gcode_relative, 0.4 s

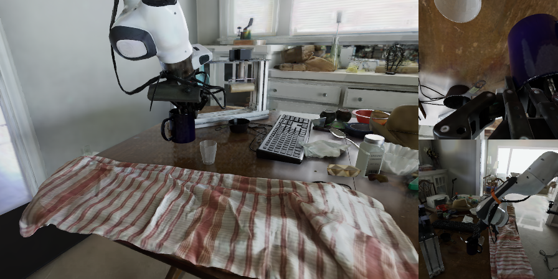R 650 105 131, 38 33 -86, -67 75 0, 8. Camera 300 -536 343, 50 78 -38, 84 -54 -2

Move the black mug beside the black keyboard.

G91 G1 X45.2 Y-23.6 Z11.7 A-0.1 B-0.1 C-9.0 S0.2
